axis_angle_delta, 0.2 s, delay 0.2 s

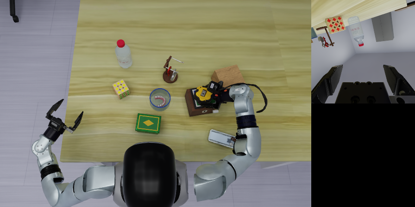R 338 -178 97, 25 66 -71, -94 35 -1, 69. L 255 313 126, 89 -46 1, 44 86 26, 79. Camera -32 7 975, 35 0 -94, 4 -100 2

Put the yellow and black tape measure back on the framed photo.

right position: 0.1 -0.1 0.0; rotation: 0.14 -0.21 -0.97 0.5; gripper: 5.3
left position: 0.0 0.0 -0.1; rotation: -0.21 0.97 0.11 0.1; gripper: 8.0
